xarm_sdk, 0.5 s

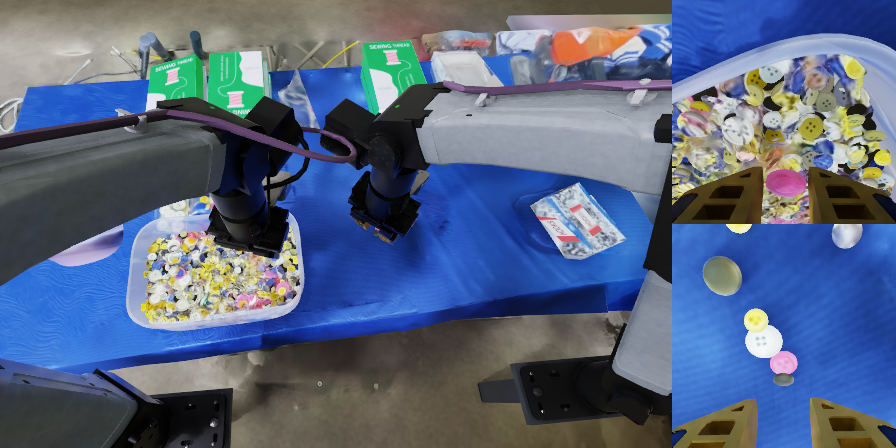R 263 -27 30, -2 -1 -100, -63 -77 2, 23. L 230 162 59, 0 0 -100, -30 -95 0, 19. Camera 16 84 552, 44 -7 -89, -8 -100 4
right.set_servo_cartesian([262.9, -27.5, 30.1, 178.9, 0.3, -39.3])
right.set_gripper_position(206)
left.set_servo_cartesian([229.8, 161.9, 58.7, 179.9, 0.0, -17.4])
left.set_gripper_position(175)

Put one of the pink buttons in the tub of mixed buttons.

right.set_servo_cartesian([264.1, -27.3, 24.4, 179.2, 0.3, -39.2])
right.set_gripper_position(205)
left.set_servo_cartesian([229.6, 162.1, 59.0, 180.0, 0.1, -17.4])
left.set_gripper_position(312)
